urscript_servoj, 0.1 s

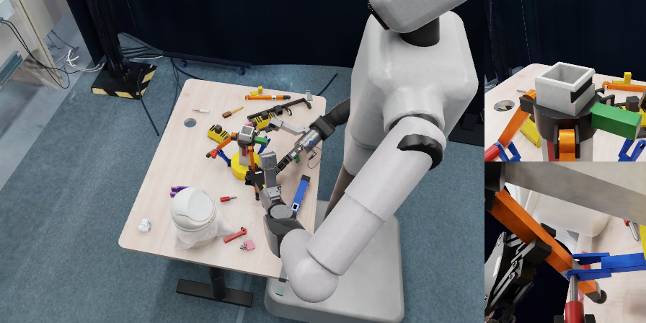R joints -24 19 -20 -74 60 12 47, 256 -28 81, 55 83 -13, 18 -27 -94, 15. L joints -38 42 108 -88 -41 -27 11, 317 -16 121, 45 -83 -33, -88 -47 -2, 12. Camera 214 696 1121, 11 -59 -80, -98 -19 0
servoj([-0.4152, 0.3361, -0.3492, -1.2958, 1.0550, 0.2079, 0.8202]) # right
rq_move(202) # right
servoj([-0.6660, 0.7390, 1.8794, -1.5406, -0.7096, -0.4709, 0.1962]) # left
rq_move(212) # left

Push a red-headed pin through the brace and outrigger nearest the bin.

servoj([-0.4016, 0.3366, -0.3544, -1.2957, 1.0517, 0.2195, 0.8148]) # right
rq_move(255) # right
rq_move(255) # left
